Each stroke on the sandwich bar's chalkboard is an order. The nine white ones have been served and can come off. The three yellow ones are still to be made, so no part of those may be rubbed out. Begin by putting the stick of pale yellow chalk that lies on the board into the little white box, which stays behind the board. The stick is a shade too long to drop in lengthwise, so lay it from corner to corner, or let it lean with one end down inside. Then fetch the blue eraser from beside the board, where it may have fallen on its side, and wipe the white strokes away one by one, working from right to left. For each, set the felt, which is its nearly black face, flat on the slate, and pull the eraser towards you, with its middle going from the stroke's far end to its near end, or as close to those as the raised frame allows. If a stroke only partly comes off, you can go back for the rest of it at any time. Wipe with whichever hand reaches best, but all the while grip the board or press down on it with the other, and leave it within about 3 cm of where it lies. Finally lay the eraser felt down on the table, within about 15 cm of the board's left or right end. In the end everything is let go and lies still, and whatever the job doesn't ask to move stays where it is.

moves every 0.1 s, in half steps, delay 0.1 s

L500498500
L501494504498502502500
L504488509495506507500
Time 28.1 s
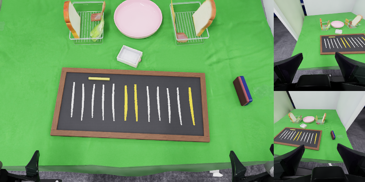C567 R566651280486550585599502516100 L420655279499554584600505498100

L505480515492510510500
L508470523490516514500
L510464531489518516500
L514460540490524520500
L518458552488526523500
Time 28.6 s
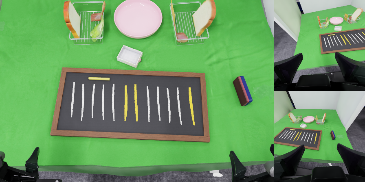C567 R566651280486550585599502516100 L421652282501560580599512490100

L522456563486530525500
L524458573484534525500
L530464584484536525500
L534472593482538526500
L540482604482540526500
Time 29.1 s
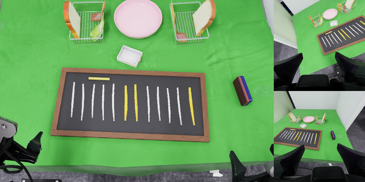C567 R566651280486550585599502516100 L426645295506571570590526466100

L541492612483544528500
L549506619483546528500
L555520622482548526500
L560534623482548524500
L563550620482548522500
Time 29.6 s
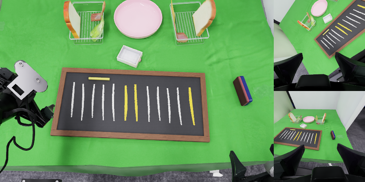C567 R566651280486550585599502516100 L433646318509582556569535437100

L567564618482548522500
L570576611483548519500
L568586605485548517500
L569596595485546515500
L567602585486544515500
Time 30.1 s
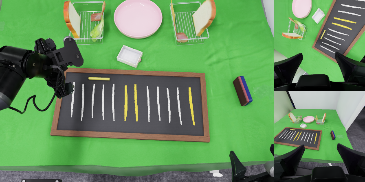C567 R566651280486550585599502516100 L445662341511592539539532414100

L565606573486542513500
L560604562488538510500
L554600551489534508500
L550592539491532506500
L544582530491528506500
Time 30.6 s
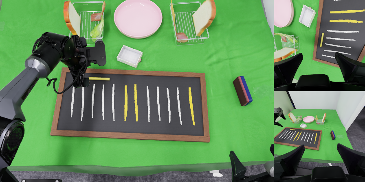C567 R566651280486550585599502516100 L455685354511596525511524404100

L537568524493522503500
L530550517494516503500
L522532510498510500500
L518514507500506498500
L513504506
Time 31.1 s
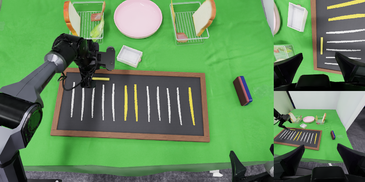C567 R566651280486550585599502516100 L460697358510598519499519402100

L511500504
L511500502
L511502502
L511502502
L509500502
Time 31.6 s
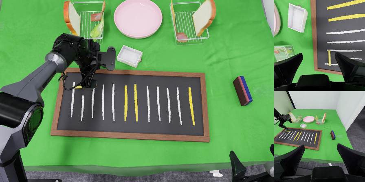C567 R566651280486550585599502516100 L460697358510598519498519402100

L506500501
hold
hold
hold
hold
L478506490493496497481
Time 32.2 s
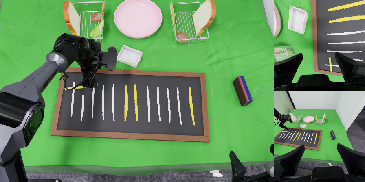C567 R566651280486550585599502516100 L461697358511598519498519402100

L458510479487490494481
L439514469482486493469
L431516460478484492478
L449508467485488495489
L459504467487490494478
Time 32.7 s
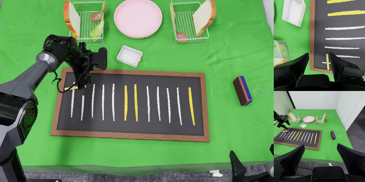C567 R566651280486550585599502516100 L454700356515598513505513401061

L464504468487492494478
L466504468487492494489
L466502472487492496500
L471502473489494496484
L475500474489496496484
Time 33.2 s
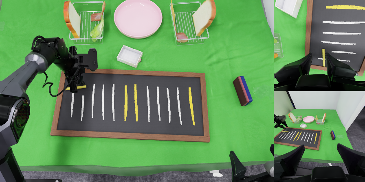C567 R566651280486550585599502516100 L448701353518598508511507401036

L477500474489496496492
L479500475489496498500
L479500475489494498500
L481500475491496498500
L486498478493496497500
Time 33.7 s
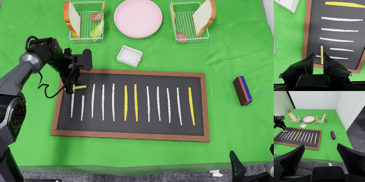C567 R566651280486550585599502516100 L445702351519598506514503401025

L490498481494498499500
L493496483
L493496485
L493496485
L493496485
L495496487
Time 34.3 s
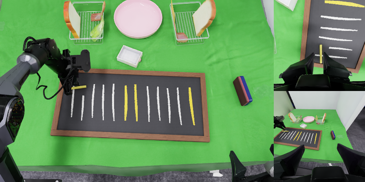C567 R566651280486550585599502516100 L443702350520598504515501401025

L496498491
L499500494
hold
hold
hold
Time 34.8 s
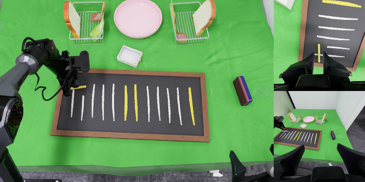C567 R566651280486550585599502516100 L443702348520598503515499401025

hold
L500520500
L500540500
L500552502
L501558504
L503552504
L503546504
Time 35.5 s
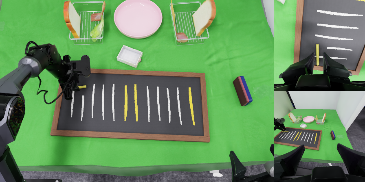C567 R566651280486550585599502516100 L443707347520598502515498401025

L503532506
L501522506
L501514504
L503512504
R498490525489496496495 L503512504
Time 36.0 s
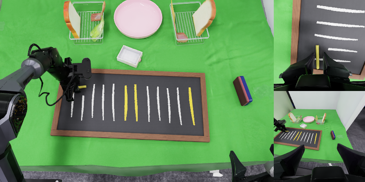C567 R566651280486550585599502516100 L443711347520598502515499401025

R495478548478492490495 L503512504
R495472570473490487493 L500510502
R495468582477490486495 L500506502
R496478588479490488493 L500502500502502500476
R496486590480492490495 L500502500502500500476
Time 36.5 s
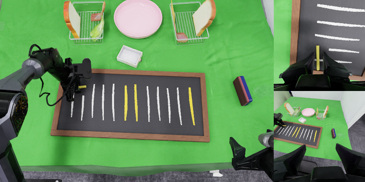C567 R566650290485566573598498521091 L443713347520598502515499401018

R502494589482496491494 L500502500500500500489
R508498588484498491500 L500502500500500500492
R518504586484502493495 L500474500500500500492
R524508585486504490500 L500446500500500502492
R530514582486504492495 L516428509504500501492
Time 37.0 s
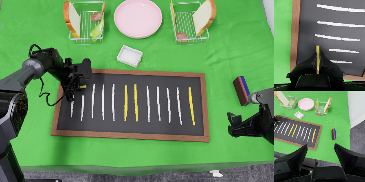C567 R566651304487578561597497524083 L443713347520598502515499401009

R531520582487506494500 L528414521509500502492
R539524578487506494500 L550432538514500501492
R539528576489506494500 L563454545517498503492
R542532572489506496495 L570470550517498503492
R543536567489506496495 L571480554519498503492
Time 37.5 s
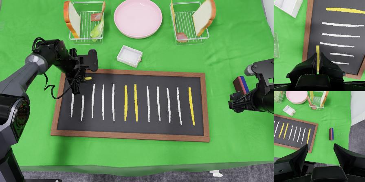C567 R573659320493587548598497521077 L451702353520598509515506401009

R547538565489506496494 L572486558519496503492
R546542563489506498500 L572488560521496502492
R547544558489506498500 L572486560521496502492
R547548556489506498500 L572484560521496502492
R546550552490506500495 L572482560521496504492
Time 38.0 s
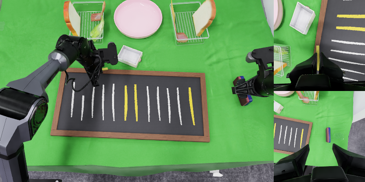C567 R581670331496593537598497517071 L465703362518596519516517403009

R546552548490504500495 L572482560521496504492
R545556545492504499495 L574482557521496502492
R543558543492504499500 L574482557521496502492
R540558539492502499500 L569480554521496502492
R535550534494502499500 L560480548519496503492
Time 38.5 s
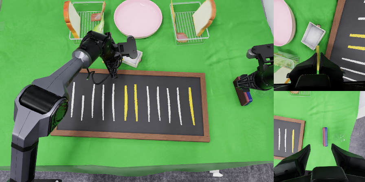C567 R589683338496596527599500515064 L480703373515594531516529406009

R530540529496500501500 L548480538514496501492
R520522523 L529480525509496502492
R516516519500500500500 L522482520507496503492
R513512518 L520482519507498503492
R513512516 L522480518506498501492
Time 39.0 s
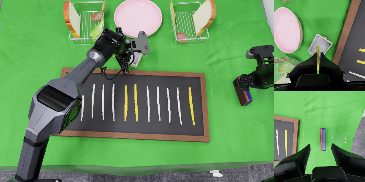C567 R592691341495597522599501515064 L488703379514591538517535408009

R513510514502502500500 L519480515506498501492
R513508514 L517480513506498501492
R513508514502502500500 L516480511506496501492
R513508514 L517480513506496501492
R513508514502500500500 L517480513506496501492
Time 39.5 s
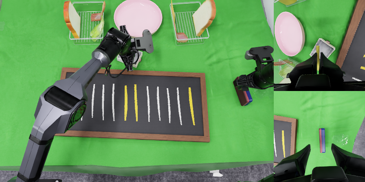C567 R593694342495598521599502515064 L492704382514591540517538409009

R511502514 L510480508
R510498512 L505480505
R508496511 L503480504
R508496509 L503480504
R508496509 L503478504
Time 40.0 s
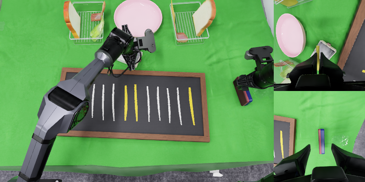C567 R593695342495598520599502516064 L493704383513590542518539410009

R508496509 L503478504
R505496507 L502482502
R503498506 L500488502
R503498504 L500492502
L500492502
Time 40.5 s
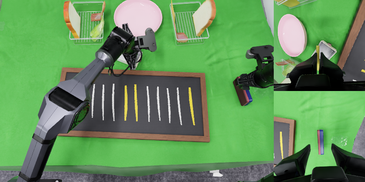C567 R594695343495598521599502515064 L494702383512590542518540410009

L500492502
L500496500
hold
hold
hold
hold
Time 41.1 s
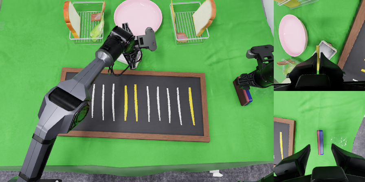C567 R594695343495598521599501515064 L494702383513590543518540410009

hold
hold
hold
hold
hold
hold
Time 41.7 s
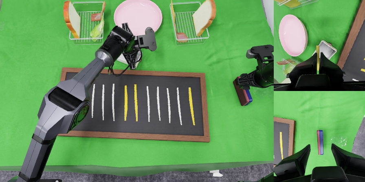C567 R594695343495598521599501515064 L494701383512590543518540410009

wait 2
R496498501 L504518499
R494496499 L506536499
R494496499 L507548497502502500492
R494498499 L507554497
R494498499 L504554497
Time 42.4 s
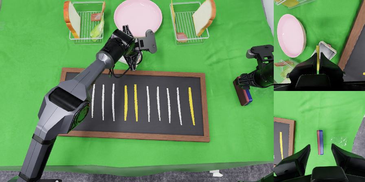C567 R595695343495598521599501515064 L494705383513589544518541411009

R494498499 L502550498
R496498499 L500536498
R496498499 L500526498
R498518498498498500482 L500518498
R498538498498496500482 L500516498
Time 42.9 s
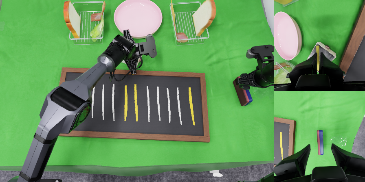C567 R595695344495598521599501515060 L495710383514589544518542411009

R498550498498496498491 L499516496496500501514
R497558494 L500514498498500500511
R497552493 L500512498498500500508
R499544494 L498506498
R497530494 L500476498
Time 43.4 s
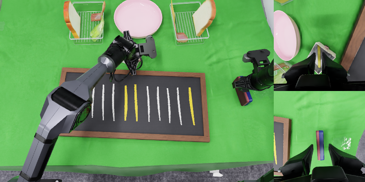C567 R595702344496598521599501515047 L494711383513589544518541411019

R497520494 L502446498
R497512493 L484428491496494501500
R497510493 L471410485496488499500
R497512493498498502460 L454428470495480497500
R497512493498498502460 L439458456491472496500
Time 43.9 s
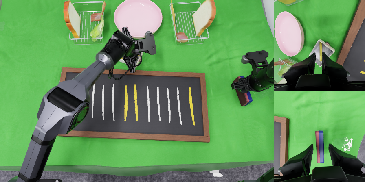C567 R595704344496598522599500516047 L493705381511590542519540410019

R497510493498498500468 L427486446487466496500
R497508494498498500479 L423496449487464496500
R491504494501500486480 L426494451491464496495
R487502494504500469480 L428490452493464495495
R480502493506500458490 L428488452493466495495
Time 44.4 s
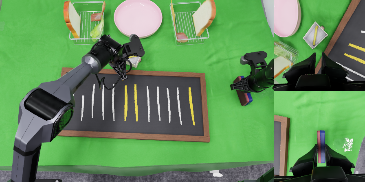C567 R594705344499597523599497517021 L479701369504593535541531414016

R480502493506502456490 L428490452491466496500
R482504491506502454490 L428490450491464494500
R484504491506502454490 L430492450490464492500
R488506490506504454490 L429492448492464491500
R490506488505506452490 L429494448492464491500
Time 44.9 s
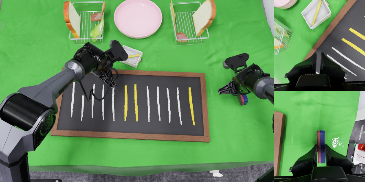C567 R590705344529591529592466517022 L465701358498596529560524424012

R492506489507506452490 L431494448492464489500
R492508491507506450490 L433494447492464489500
R494510491507504450490 L433494445492464489500
R494510491507506450490 L433496445492464489500
R501508492506504466490 L433496445494464489495
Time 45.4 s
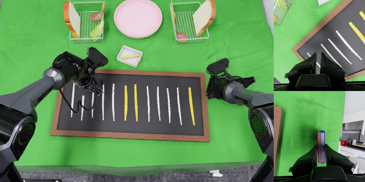C567 R586706343556576533577437514023 L451701346497598522577516439012

R507506493503504481490 L433496445494464489495
R507504495501502492524 L433496445494464489500
R507504495499502496524 L433496445494464487500
R491488485498504500521 L433496445495466487500
R474464482501504504505 L435496445495466487500
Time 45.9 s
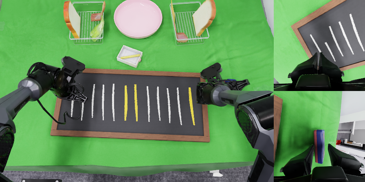C567 R586708342564570533570430514043 L438701336498599517590509456005

R482464489499502518507 L437506447496468489495
R495470497497502527506 L444512449496472491495
R506480501497502525500 L459512465499480492500
R509488504498502525506 L478520482499490494500
R505488507500502524506 L491528494
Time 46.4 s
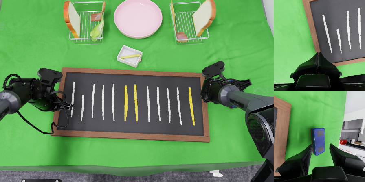C567 R583705339554579530579440516054 L425703325502599513598501478000

R504486511500500524500 L495532497
R504486511500500520500 L497534494
R502484512503500514500 L497526494
R503482516503500516506 L499522494
R503480518504500520506 L499520494
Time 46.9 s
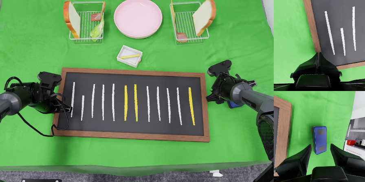C567 R583706338543587526586453517059 L424708324502599514598501479000

R504480520504500524500 L499522494
R502480520504500524500 L499522494
R502480522504500532507 L499516494
R504478524503500538507 L499510494
R504476524504500530500 L499508494
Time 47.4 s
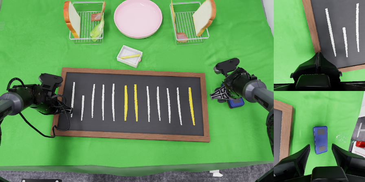C567 R584705338527593523593468517068 L424711325503599514598500479000

R502478520505498515500 L499508494
R501478518507498505500 L499508494
R503480518508500501500 L499508494
R504480520508500501500 L499508494
R504480520508500501500 L499508494
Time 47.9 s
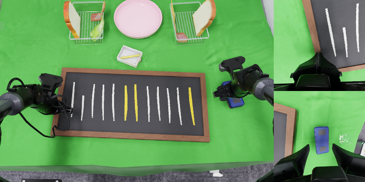C567 R584705339518596521596478518070 L424711325503599514598500479000

R503482516506500501500 L499508494
R502488510 L499508494
R501494504 L499508494
L499508494
L499508494
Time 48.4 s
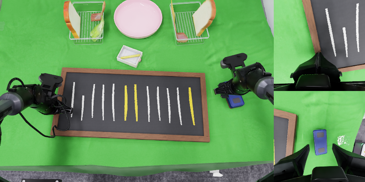C567 R584702341517595524596478517070 L424711325503599514598500479000

L499508494
L499508494
R506502501498498513510 L499508494
R510502500495494527510 L499508494
R511514502494492536506 L499508494
R507526505493490538500 L499508494
R502546500493492526500 L499508494
R497560496494494513500 L499508494
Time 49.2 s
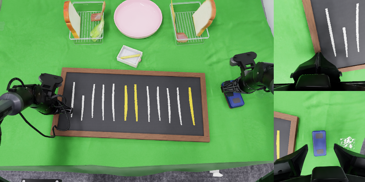C567 R586703342499597524598496520080 L424711325503599514598500479000

R495558493495498505500 L499508494
R497552494 L499508494
R496538491 L499508494
R497526486 L499508494
R497518486 L499508494
